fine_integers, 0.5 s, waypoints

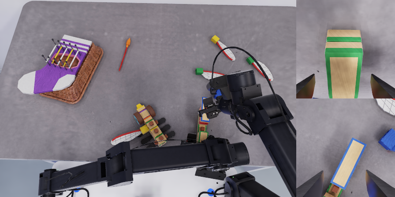R 260 -221 170, 43 16 -89, 35 -94 0, 45. L 172 -209 41, 50 -6 -86, 12 99 0, 59. Camera -12 -14 824, 39 1 -92, 3 -100 0
26042,-22071,17013,-29221,-5212,-7188,4510,17232,-20861,4126,1575,26043,-417,5871

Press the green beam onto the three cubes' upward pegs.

26041,-22063,17014,-29209,-5233,-7186,4584,17951,-20871,2657,1681,26040,-426,5344
